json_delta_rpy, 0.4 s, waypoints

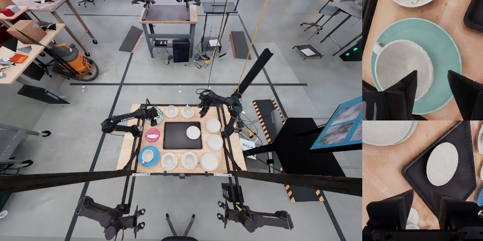R 160 -204 129, -49 27 -83, -71 43 56, 30. L 151 286 102, 32 -15 -93, -89 -38 -25, 38. Camera -301 4 1055, 41 0 -91, 0 -100 0

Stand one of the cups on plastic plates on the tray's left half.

{"right": {"position": {"x": 0.0, "y": 0.1, "z": 0.2}, "rotation": {"roll": 0.1, "pitch": 0.0, "yaw": 0.0}}, "left": {"position": {"x": 9.3, "y": 4.5, "z": -36.2}, "rotation": {"roll": 0.0, "pitch": -1.1, "yaw": 0.6}, "grip": 0.40}}
